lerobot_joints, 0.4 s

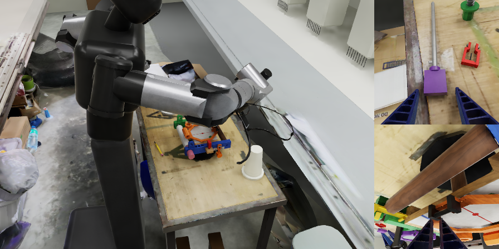R joints -85 -31 76 -63 -118 81 -9, 318 15 114, -41 30 -86, -59 -81 0, 9. L joints 57 38 8 -98 171 29 -135, 128 460 15, 86 -2 -51, -3 -100 0, 47. Camera 113 -981 905, 9 78 -62, 99 -12 0
{"right_j1.pos": -84.9, "right_j2.pos": -30.7, "right_j3.pos": 75.7, "right_j4.pos": -62.7, "right_j5.pos": -117.7, "right_j6.pos": 80.6, "right_j7.pos": -8.9, "right_grip.pos": 9, "left_j1.pos": 57.0, "left_j2.pos": 37.6, "left_j3.pos": 8.3, "left_j4.pos": -97.6, "left_j5.pos": 170.6, "left_j6.pos": 29.1, "left_j7.pos": -135.4, "left_grip.pos": 45}

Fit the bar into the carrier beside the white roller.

{"right_j1.pos": -84.9, "right_j2.pos": -30.7, "right_j3.pos": 75.7, "right_j4.pos": -62.7, "right_j5.pos": -117.7, "right_j6.pos": 80.6, "right_j7.pos": -8.9, "right_grip.pos": 0, "left_j1.pos": 55.8, "left_j2.pos": 37.6, "left_j3.pos": 8.2, "left_j4.pos": -97.2, "left_j5.pos": 170.1, "left_j6.pos": 28.3, "left_j7.pos": -135.9, "left_grip.pos": 45}
